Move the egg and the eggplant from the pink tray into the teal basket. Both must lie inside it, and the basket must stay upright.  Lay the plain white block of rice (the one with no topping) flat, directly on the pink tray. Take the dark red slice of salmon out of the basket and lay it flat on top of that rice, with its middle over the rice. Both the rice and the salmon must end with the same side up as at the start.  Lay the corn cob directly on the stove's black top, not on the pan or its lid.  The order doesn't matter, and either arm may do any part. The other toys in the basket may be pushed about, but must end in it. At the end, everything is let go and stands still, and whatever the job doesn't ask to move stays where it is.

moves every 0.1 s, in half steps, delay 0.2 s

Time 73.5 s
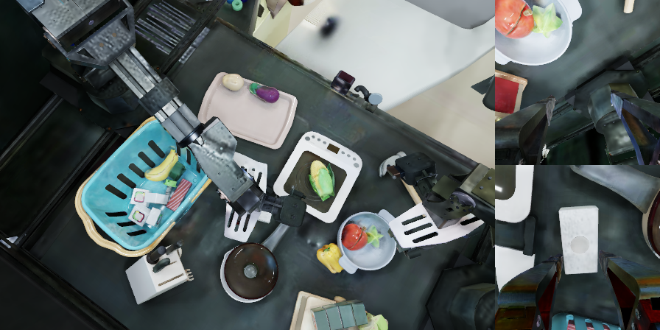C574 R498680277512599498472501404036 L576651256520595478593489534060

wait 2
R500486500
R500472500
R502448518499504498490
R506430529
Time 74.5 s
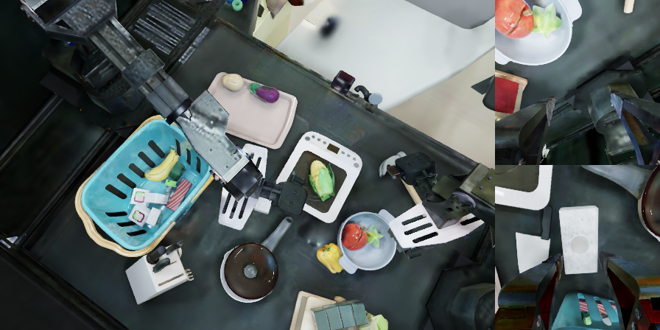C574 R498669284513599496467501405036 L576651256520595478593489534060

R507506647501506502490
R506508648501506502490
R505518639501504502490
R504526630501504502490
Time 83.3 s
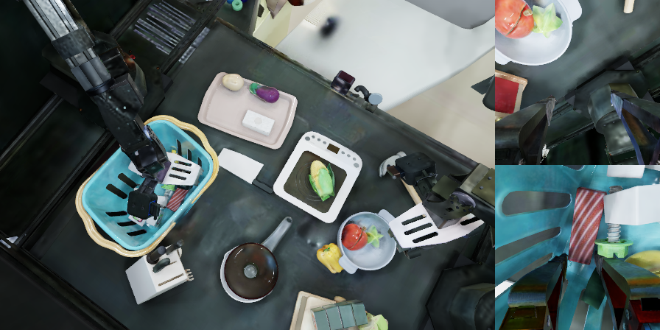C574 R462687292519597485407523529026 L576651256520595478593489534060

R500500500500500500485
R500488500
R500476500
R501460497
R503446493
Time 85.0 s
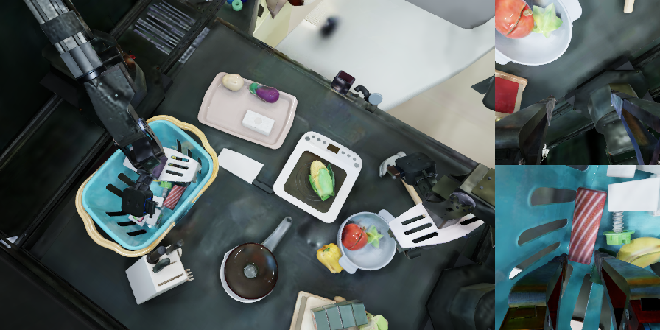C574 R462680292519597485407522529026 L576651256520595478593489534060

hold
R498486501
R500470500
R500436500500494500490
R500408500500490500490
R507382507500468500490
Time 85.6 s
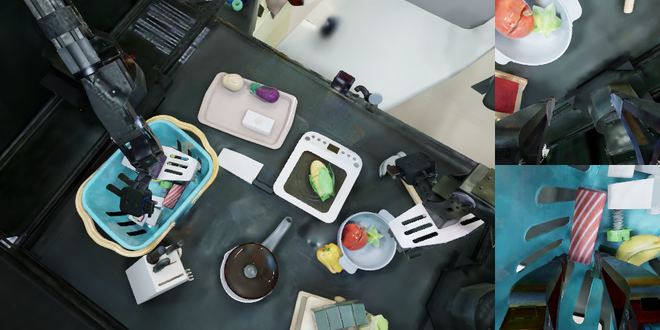C574 R462676292519597486407522528026 L576651256520595478593489534060

R510370515500448500490
R527388535500434500490
R541412550500430500490
R562450572502424499490
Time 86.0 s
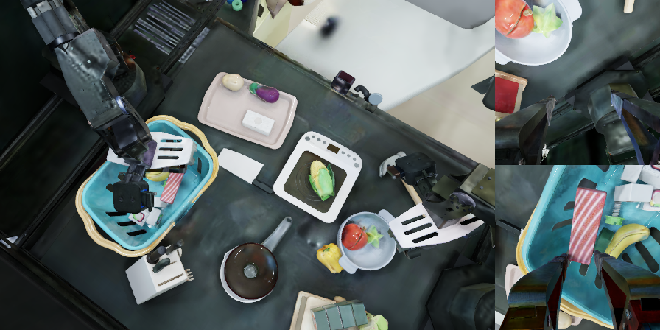C574 R463657294522597490403522506026 L576651256520595478593489534060

R575476585502420499490
R585502598502420499490
R591520606503420501490
R592536608503420501490
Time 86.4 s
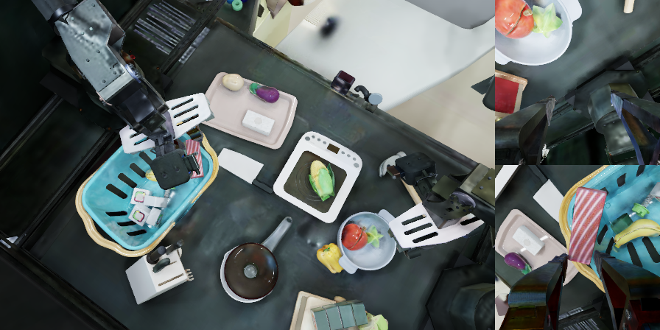C574 R473648306524597501411522461026 L576651256520595478593489534060

R588544605502422499490
R578566590502422499490
R569588579502422499490
R547604556502436499490
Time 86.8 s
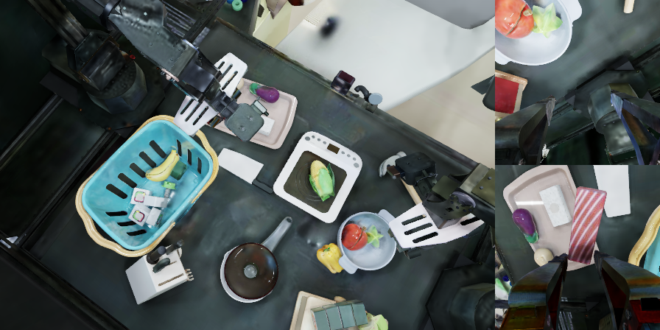C574 R488654324521597512440523423026 L576651256520595478593489534060

R527612540503448501490
R508598523502468503490
R497580518502482503490
R493560511502492503490
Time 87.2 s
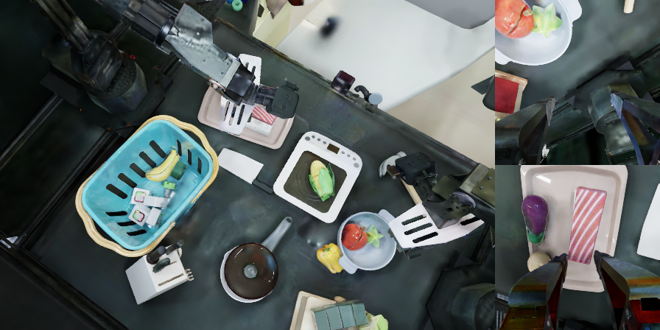C574 R497670332516597519474523406026 L576651256520595478593489534060

R490548511502496503490
R490530511
R490518511
R489512512
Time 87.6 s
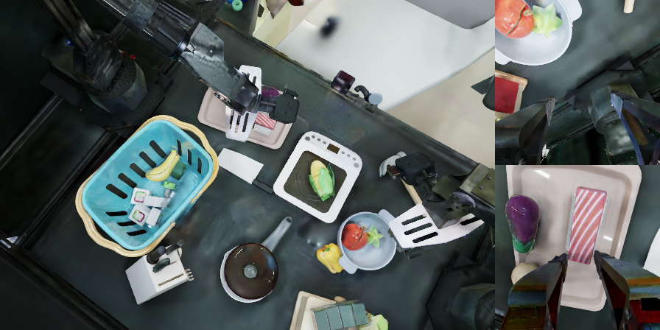C574 R498679332515597519479522405026 L576651256520595478593489534060

R489512512
R490510514
R492508510
R494504506
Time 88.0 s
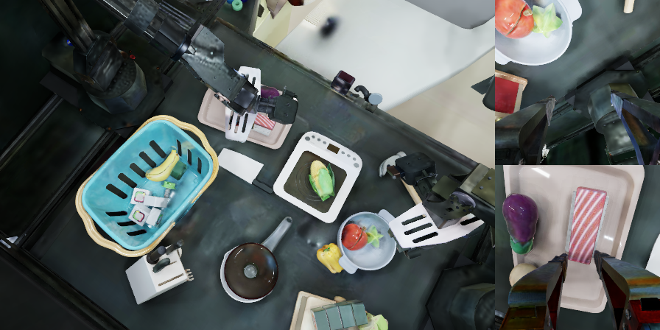C574 R497680333514597520479523405026 L576651256520595478593489534060

hold
hold
hold
R499500498500500500516
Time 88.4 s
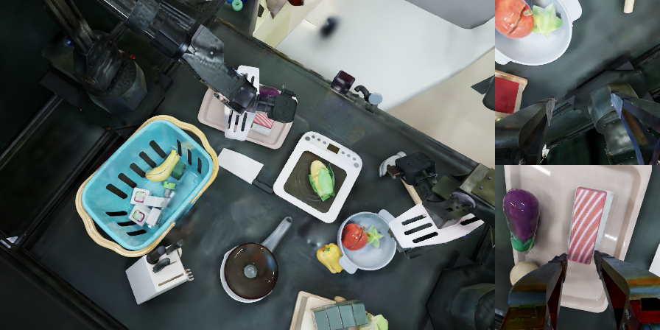C574 R497681334514597521479523405026 L576651256520595478593489534060

R500500500500500500516
R500500500500500500512
hold
hold
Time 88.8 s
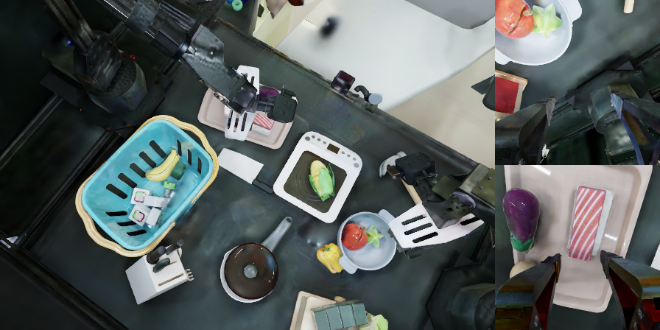C574 R497681334514597521480523405040 L576651256520595478593489534060

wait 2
R500484500
R500468500
R506444501497506502500
R515426502492512503500
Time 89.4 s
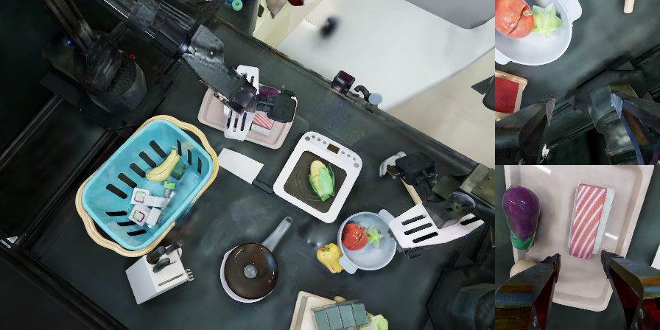C574 R495680334511597522479524405041 L576651256520595478593489534060

R537444521484520508516
R553468540478528514516
R566496560476528515509
R572512566477528517500
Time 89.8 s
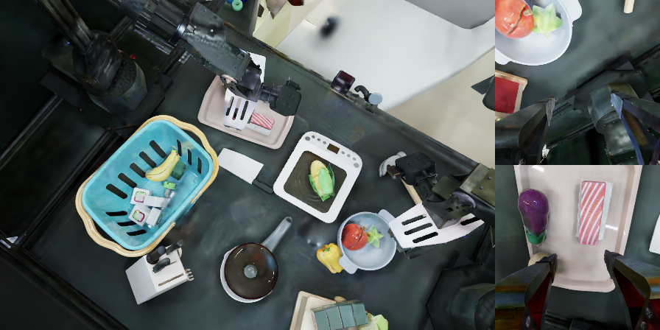C574 R498673337508599515467517407051 L576651256520595478593489534060

R560512550483518511500
R545506533489510505500
R529498512493504500500
R519494500
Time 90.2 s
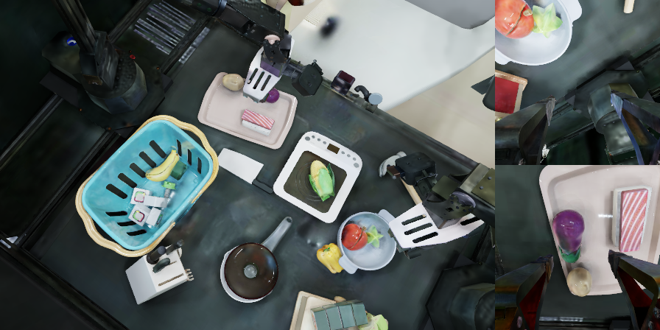C574 R507676348498600504452502412056 L576651256520595478593489534060

R515490498
R512490497
R514490496
R508492497
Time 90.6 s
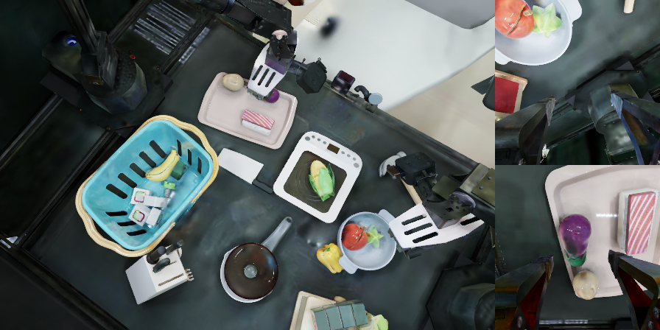C574 R508676348497600502451500413056 L576651256520595478593489534060

R506494498
R503496498
hold
hold
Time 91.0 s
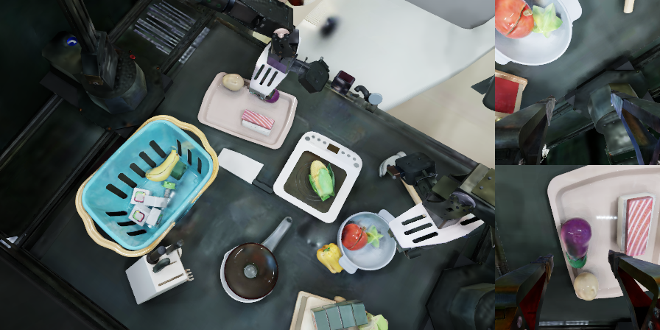C574 R509675348498600501451500413056 L576651256520595478593489534060

hold
R503510501499498498500
R503524501499496498500
R501540502
R495552503
R488550500
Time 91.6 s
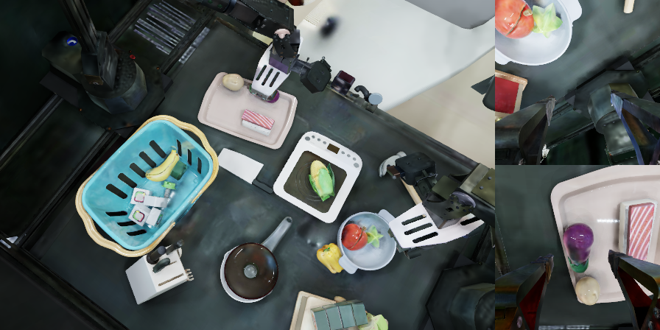C574 R511677348500600501451501413056 L576651256520595478593489534060

R487544501
R485530502
R486520500
R486514500
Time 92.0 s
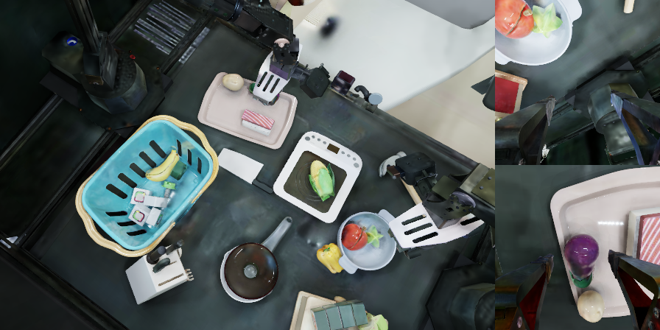C574 R512683348501600501451501413056 L576651256520595478593489534060

R487512501
R486512500500498504464
R486512500500498504464
R489508502500498504477
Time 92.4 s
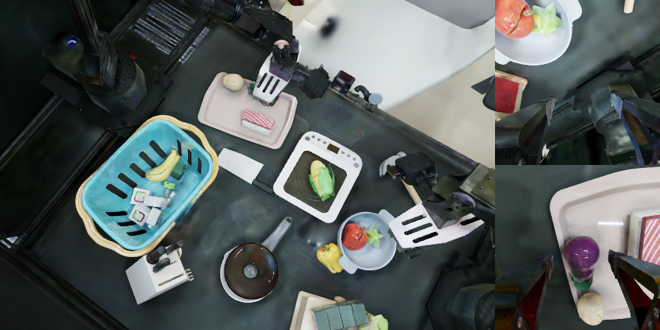C574 R512684348501600501451501413050 L576651256520595478593489534060

R491506501499500503485
R491506501499500503485
R494504502501500502485
R493492500
R496480500
R496464500
R501446502
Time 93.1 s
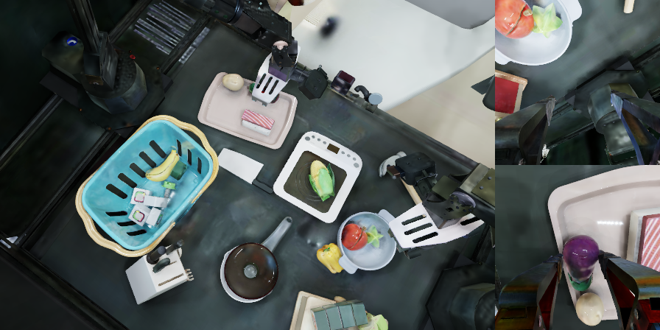C574 R510684348498600501452500412035 L576651256520595478593489534060

R509454499
R514466500500500493490
R516478499500500493490
R516478499500500493490
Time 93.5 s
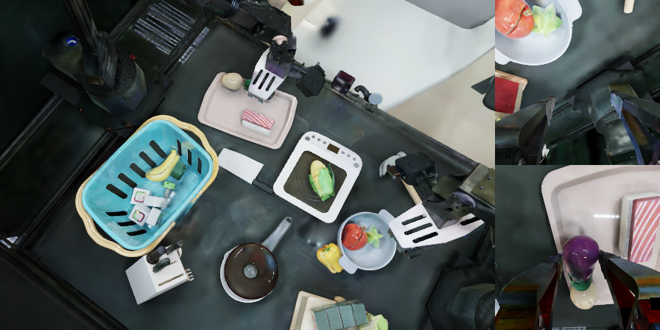C574 R508680348496600501452499412035 L576651256520595478593489534060

R516480499500500493490
R516480499500500493490
R513484499
R507490500
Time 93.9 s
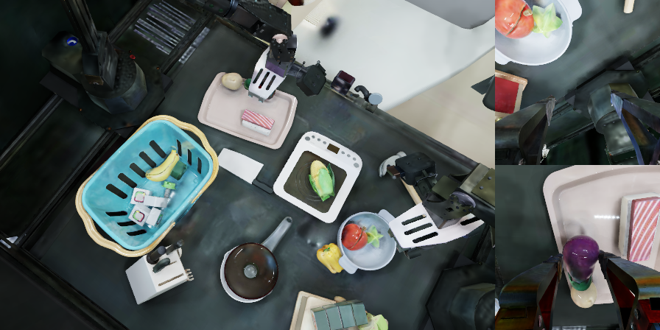C574 R509679348497600501452500412035 L576651256520595478593489534060

R504496500
hold
hold
hold
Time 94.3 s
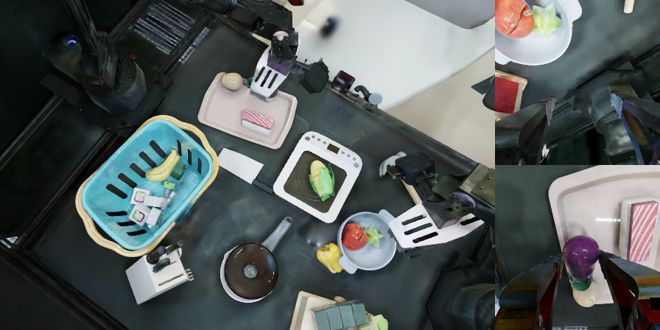C574 R510678348499600501452500412035 L576651256520595478593489534060

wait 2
R500486500500502500490
R499470498500506500490
R494436490499518498490
R488410484500530496490
R468396456499548491490
